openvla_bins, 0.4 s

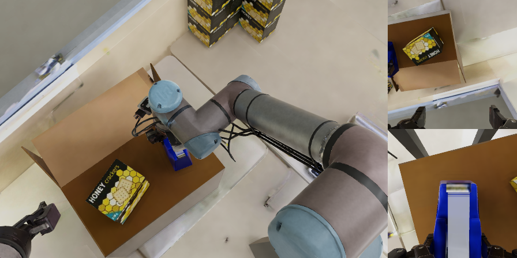R -65 23 1154, 0 31 95, -93 35 -12, 63. L -314 162 699, -23 -17 96, -89 43 -14, 88. Camera 1574, 0 -31 -95

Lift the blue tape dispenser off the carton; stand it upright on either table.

128 128 129 128 128 128 117 128 128 128 128 128 128 255
